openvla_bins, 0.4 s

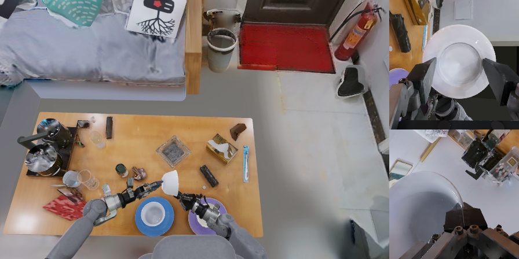R -112 291 1302, -85 -50 18, -40 83 39, 5. L -158 250 1255, 86 -31 41, 24 -47 -85, 53. Camera 1510, 2 -46 -89

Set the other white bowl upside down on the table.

128 127 128 128 128 128 0 127 127 128 128 129 127 35
